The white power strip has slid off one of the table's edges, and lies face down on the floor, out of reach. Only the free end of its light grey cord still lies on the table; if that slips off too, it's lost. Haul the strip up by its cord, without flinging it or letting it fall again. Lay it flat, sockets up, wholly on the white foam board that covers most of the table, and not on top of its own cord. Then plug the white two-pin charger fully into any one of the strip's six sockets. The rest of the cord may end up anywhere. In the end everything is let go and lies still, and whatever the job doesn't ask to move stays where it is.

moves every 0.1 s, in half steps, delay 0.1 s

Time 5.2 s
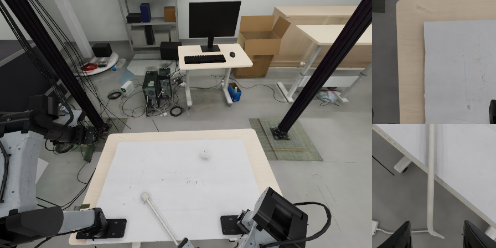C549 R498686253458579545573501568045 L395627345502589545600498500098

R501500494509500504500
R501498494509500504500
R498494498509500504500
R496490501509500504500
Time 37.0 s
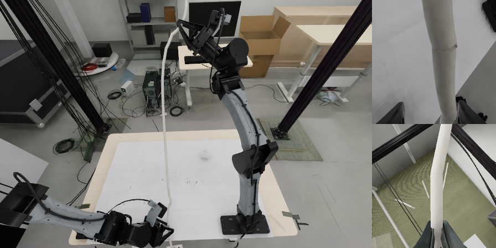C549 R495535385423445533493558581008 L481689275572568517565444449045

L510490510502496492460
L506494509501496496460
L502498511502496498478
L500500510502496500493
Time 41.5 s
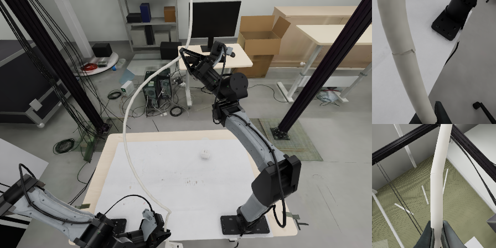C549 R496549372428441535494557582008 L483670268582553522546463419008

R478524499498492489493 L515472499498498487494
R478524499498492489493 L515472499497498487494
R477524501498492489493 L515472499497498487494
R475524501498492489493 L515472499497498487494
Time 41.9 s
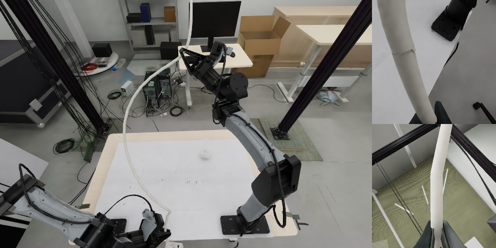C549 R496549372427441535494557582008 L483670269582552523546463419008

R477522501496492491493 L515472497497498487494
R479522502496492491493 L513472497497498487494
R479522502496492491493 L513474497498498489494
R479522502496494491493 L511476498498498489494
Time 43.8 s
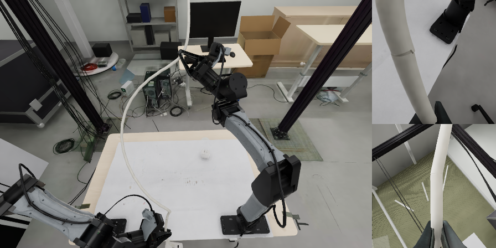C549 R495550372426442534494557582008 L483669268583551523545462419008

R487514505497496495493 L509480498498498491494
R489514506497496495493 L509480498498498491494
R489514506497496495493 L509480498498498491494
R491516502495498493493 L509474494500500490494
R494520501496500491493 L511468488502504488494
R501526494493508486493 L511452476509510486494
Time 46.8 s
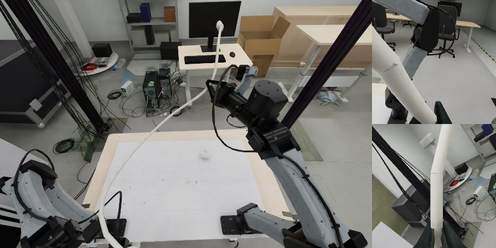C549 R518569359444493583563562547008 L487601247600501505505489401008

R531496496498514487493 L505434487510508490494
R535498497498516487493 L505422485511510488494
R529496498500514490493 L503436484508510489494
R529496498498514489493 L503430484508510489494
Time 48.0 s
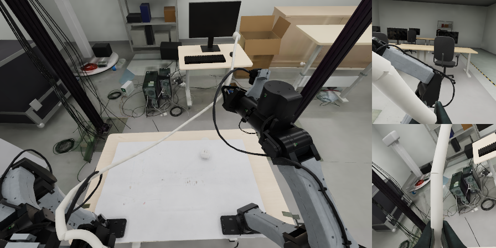C549 R531574356463509592580553527008 L486565249598483505504492400008

R537502497497518485493 L502436490513516486494
R539502500497520485493 L504432489513516484494
R545502499495522483493 L499422496514518480494
R551504498496526481493 L495424503515520479494
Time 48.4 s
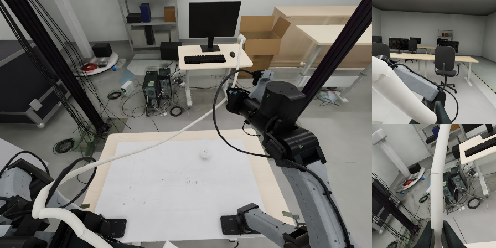C549 R536575355470513595585549520008 L486555252597476506504493400008

R545502499495522483493 L498440500516520483494
R547506499495524483493 L495446505515516487494
R551508498494524480493 L495450513514512493494
R545506501495522485493 L498462508513512495494
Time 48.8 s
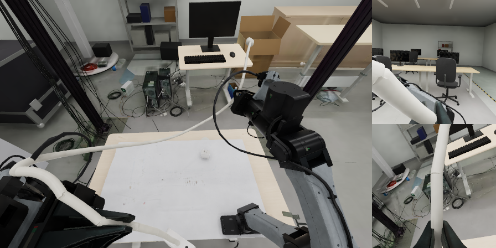C549 R541577354481518596590543510008 L484545259595469506505495400008

R547506499493522482493 L494466519511510496494
R549506498493524482493 L494474529511508498494
R547506499493522482493 L494478529508508500494
R547508501493522482493 L491482535506510499494
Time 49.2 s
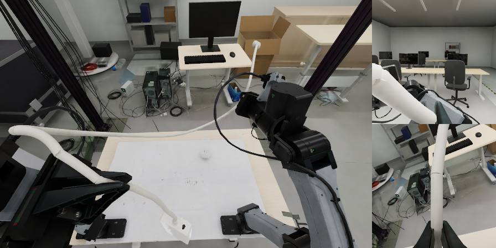C549 R547578353491522597593537500008 L483540269594468511511498401008

R547510501491524482493 L492488539506512499494
R547510499492524480493 L491492545506510499494
R547508499492524480493 L484492546505512497494
R547510501491524482493 L477486544503514495494
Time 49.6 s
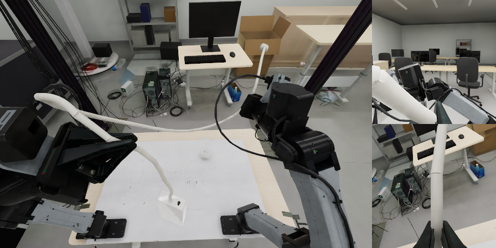C549 R553580352501526597595530491008 L482540282594471518519499402008

R549510502491524482493 L472482547504514491494
R538506504493518484493 L476480518504518491494
R538508504493518484493 L478480516506518491494
R538508502493520484493 L481482525506516491494
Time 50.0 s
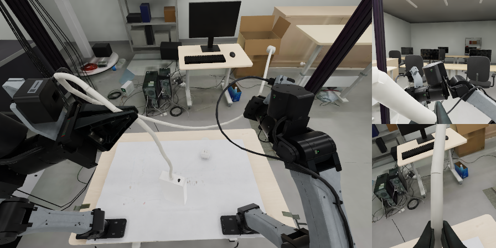C549 R558581351511528595596523482008 L480541295593471523523498403008

R544510503491522482493 L477484550506510491494
R538510504493520484493 L485482525506514491494
R540512502491520484493 L493482523508516491494
R542514503490522482493 L495482534510514492494
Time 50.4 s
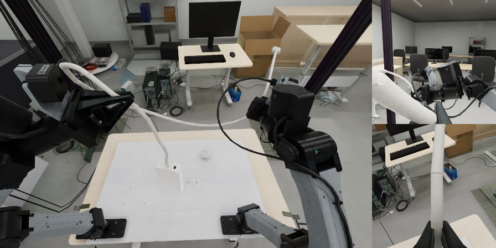C549 R562582350518529594595519476008 L476541305592472526526496403008

R547518499488524481493 L490484559510506490494
R540516502489520483493 L494484538510508490494
R540518502487520483493 L495484536510510492494
R542522503488522481493 L491480543512508492494
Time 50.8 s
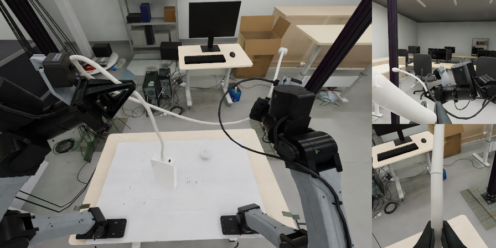C549 R566582350526530592594514469008 L474542316592472528528495404008

R545524501486524481493 L485480564512502492494
R538522504487520483493 L491480543512504492494
R535518501489518485493 L490478541514504493494
R532518503489516485493 L483472543516502493494
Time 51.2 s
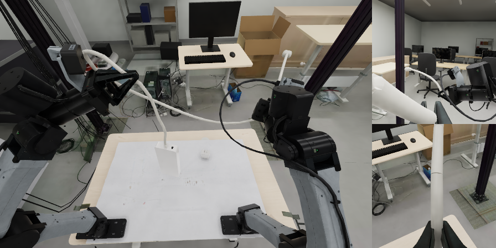C549 R570584349533530589593508463008 L473543328591472531530494405008

R530518502489516485493 L475472560516496493494
R528516502488514487493 L481472543516498493494
R524512503490512490493 L481472541516498493494
R522512502492512490493 L479468545518498493494
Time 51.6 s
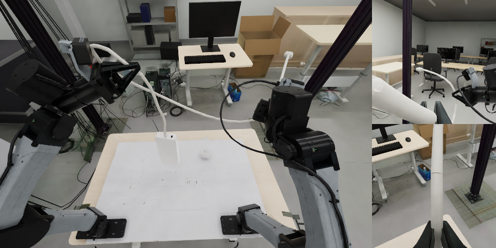C549 R571584349536531588592506461008 L471544339590473534534493406008

R520512504492512490493 L474466558518494493494
R520512504492510490493 L474470566516492493494
R520512504492510490493 L475476570515492495494
R518512504492510490493 L477474554515494495494
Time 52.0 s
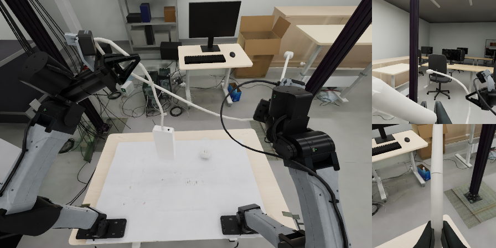C549 R572584349536531588592506460008 L469544350588472537537494407008

R518512504492510490493 L475474552515492495494
R518512504492510490493 L474474546515492495494
R518512504492510490493 L474472539515492495494
R518514502492510490493 L474474538513492497494
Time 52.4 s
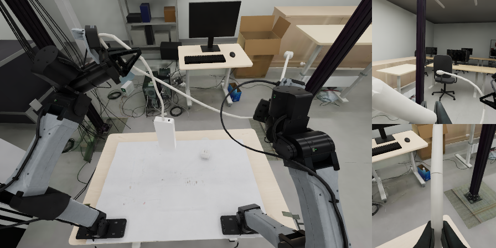C549 R572584349536531588592506460008 L468544360587471539539494408008

R518514502491510492493 L477476534513492497494
R516510501491510492493 L476476530513492497494
R514508501493508494493 L477478524511492496494
R515506499493508494493 L475480521511492496494
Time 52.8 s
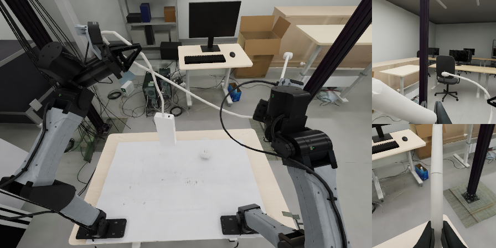C549 R572585350538531587591504459008 L467543366587471540540495409008

R513504495495508495493 L476478519511492496494
R513504495495508495493 L475478521511490496494
R514504493495508495493 L475478523511490496494
R513504495495506495493 L475482523511490496494
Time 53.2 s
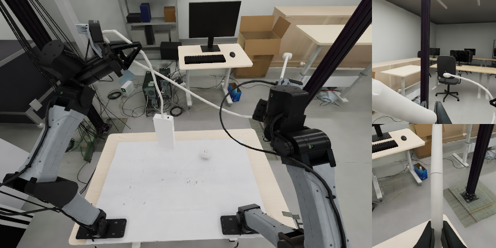C549 R572586350538532587591503459008 L467543368587471540541496409008

R513504495495506495493 L473484523511490496494
R513504495495506495493 L474484519511490496494
R513504495495506495493 L474482515511490496494
R513504495495506495493 L475478511511492496494
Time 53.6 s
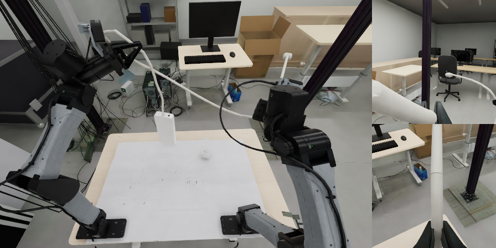C549 R572586350538532587591503459008 L467544370587471541541495409008

R511504494495506495493 L476478509511492496494
R509502494497506495493 L476478509511492496494
R507502495496504497493 L474480509511490496494
R507504495 L474480509511490496494
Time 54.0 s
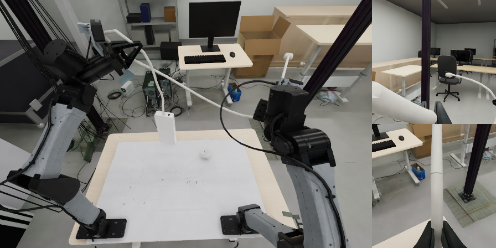C549 R573586350540532586591502458008 L467543370587471540541496409008

R505504495 L474480509511490496494
R505504495 L474480509511490496494
R505502495 L474480509511490496494
R505502495 L474480509511490496494
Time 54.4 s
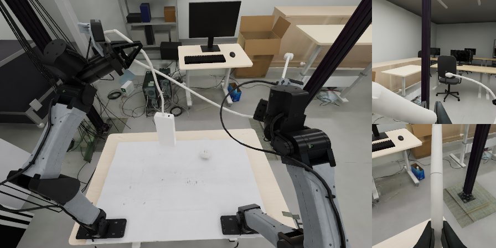C549 R573586350540532586590502457008 L467543370587471540541496409008

R505502495 L478480508511492496494
R505504495 L485484505509494496494
R505502495 L489488504507494497494
R505504495 L493492505502496498494
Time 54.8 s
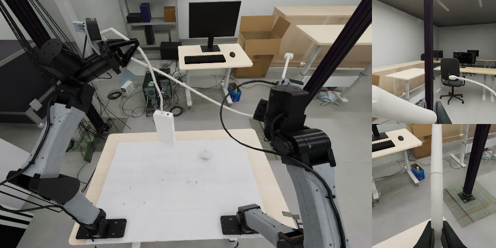C549 R573586350540531586590502457008 L465542370586468541543498410008

R505504497 L493496507
R505504497 L493496507
R505504497 L493498507
R505504497 L493498507
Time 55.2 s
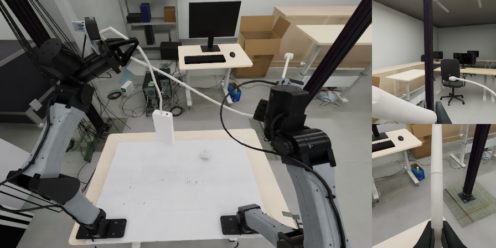C549 R573585350540531586590502457008 L465541370586468541543499410008

R505504495 L493498507
R503504496 L493498507
R503504496 L493498507
R503504496 L492498509
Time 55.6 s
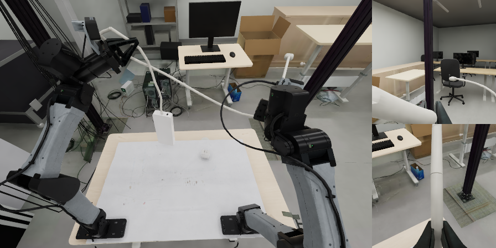C549 R573586350540532586590502457008 L465541370585468541543499410008

R503504496 L494500507
R503504496 L496500507
R503504496 L496502507
R501504496 L497502505
R503504496 L497502505
R503504496 L497502505
R503502496 L497502505
R503502496 L497502505
R500504498 L498504508
R498506500 L500508510
R493510505496502499493 L503518515500500500494
R486514507494504501493 L508528520
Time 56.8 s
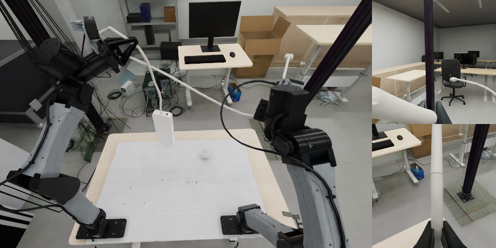C549 R573586350540532586590501457008 L464541370585468541543500410008

R481520514491504502493 L515542528498504502494
R476522516493506505493 L522556531495508503494
R474524517494506507493 L528560532495512503494
R470520516496504509493 L532568531495514503494
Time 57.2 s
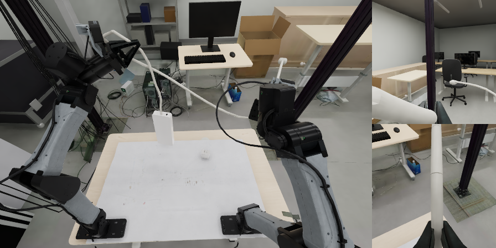C549 R571589352542536583590497456008 L465544373585467541543500410008

R468516516498504512493 L535570528495516505494
R466516517500504512493 L537572520495520505494
R464518515499502514493 L532568503494520507494
R462520515501502515493 L529566488494520507494
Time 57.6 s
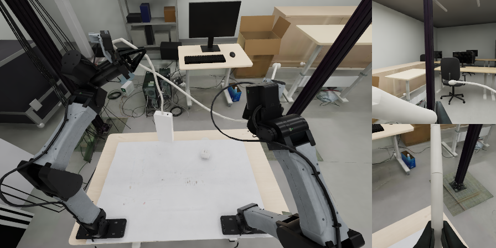C549 R568593354546540579588494452008 L467552379586468539541500409008

R465518511501500516493 L519564467492518511494
R465518509503500517493 L511554445492516511494
R468520508503498517493 L501538414496514511494
R466522505502498519493 L496522391502514511494
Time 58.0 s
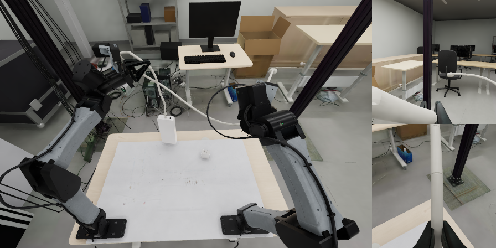C549 R566596355548543576586493450008 L467564381588473539540495408008

R464530505500498518493 L492520378503514515494
R462542505496498520493 L492530380501514516494
R466538505496498518493 L502532413499514516494
R469544504494498517493 L504550423490512518494
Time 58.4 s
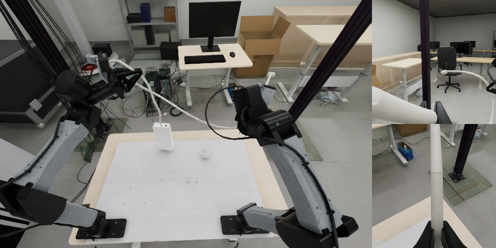C549 R564599355547546575586495449008 L462564366588475539540500409008

R467548501494498517493 L503564425485510521494
R467544501494498517493 L503572433481510521494
R467546499494498517493 L500570422483510523494
R467548499496498520493 L497568418485508523494
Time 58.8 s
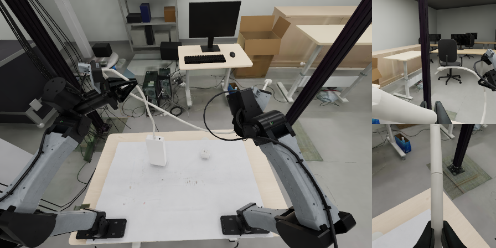C549 R563604354547550572585495448008 L459568357589481541542501409008

R467548501494498517493 L499570424483510521494
R467548499494498519493 L498576422481510521494
R470544498494498521493 L497592426477510524494
R472546498492498519493 L500594439475510521494
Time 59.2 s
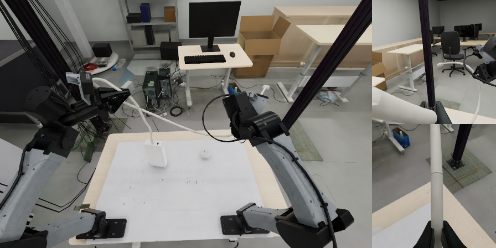C549 R562609354547553570584496446008 L455570346589486544545506411008

R472548498492496519493 L502610439468510524494
R472550496490496516493 L501626443462508527494
R474546497490496516493 L503628456458508524494
R476540497492496517493 L501640455454504525494
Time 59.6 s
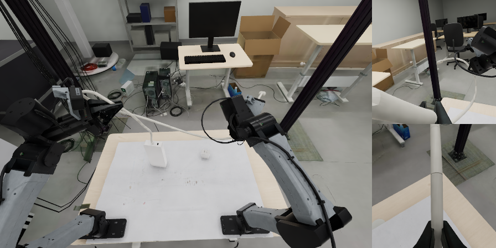C549 R560614353545558568584497447008 L452572335588491547548512413008

R478540498492496517493 L498652459450502526494
R482536496493498515493 L503644476448504522494
R484528497495498513493 L505638485447504520494
R486530497495500513493 L504644482445502521494
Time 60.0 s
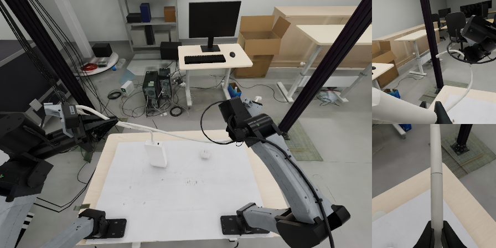C549 R559618353543562566585497448008 L450578326587497550550516415008

R488538498493500515493 L498660469442500525494
R488534498495500515493 L502646470447502522494
R488526500497500514493 L505632475449506518494
R487528502497498516493 L504640472447506520494
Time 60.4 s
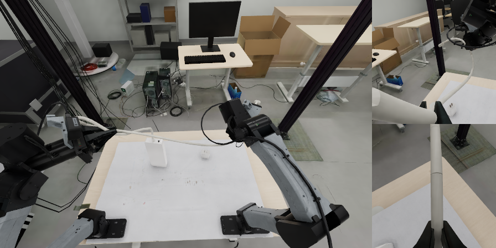C549 R559621353542565564585497448008 L447585322584505555553515417008

R489534502495498515493 L499658463444504523494
R489530502497498516493 L503648466445504519494
R485520503499496514493 L506630473448506516494
R487522503497494514493 L506640473445506519494
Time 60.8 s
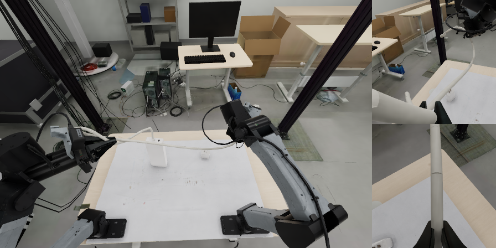C549 R560625353540569561585497447008 L446592318581513557555515418008

R491532506495492515493 L503660464442504525494
R491528504495492513493 L505650464445506521494
R485520505500492512493 L504632470445506517494
R484520509499492514493 L500642469445504521494
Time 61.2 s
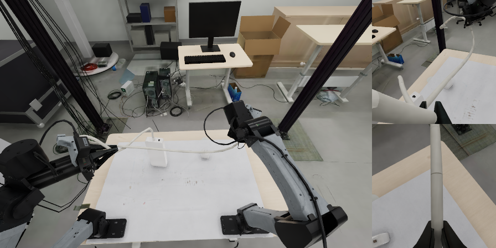C549 R561629352538572558586496449008 L445600315579520558556515418008

R490530510497492516493 L500664461442502525494
R492526511497494514493 L502656462442504523494
R486518509502492513493 L501636467445504519494
R487520516501490515493 L499642467444500523494
